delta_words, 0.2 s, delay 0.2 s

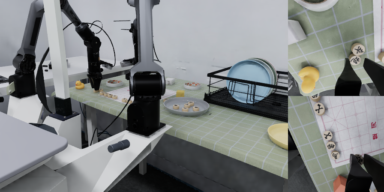R -9 306 1073, 0 98 19, 85 -10 52, 23. L -243 345 1234, 0 100 0, 51 0 -86, 33. Camera 372, 0 30 95, 100 0 0

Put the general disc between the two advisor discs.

R left 62 up 4 away 24 tipaway 6 ccw 9 tipleft 8 close 7 L right 0 close 1
